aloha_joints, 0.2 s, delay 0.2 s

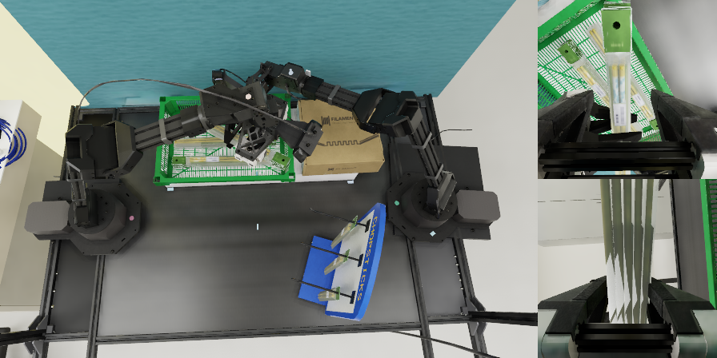R joints -29 39 -24 82 91 -13, 127 83 232, -85 52 -13, 10 -8 -99, 27. L joints 11 23 -38 1 105 41, 90 3 277, 0 1 -100, -86 51 1, 53. Camera -251 1 1032, 33 -1 -95, -4 -100 0
[0.184, 0.407, -0.660, 0.015, 1.833, 0.721, 0.95, -0.506, 0.673, -0.425, 1.429, 1.595, -0.229, 0.48]

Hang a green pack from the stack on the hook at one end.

[0.189, 0.387, -0.582, 0.013, 1.766, 0.739, 0.96, -0.506, 0.673, -0.425, 1.429, 1.595, -0.229, 0.43]
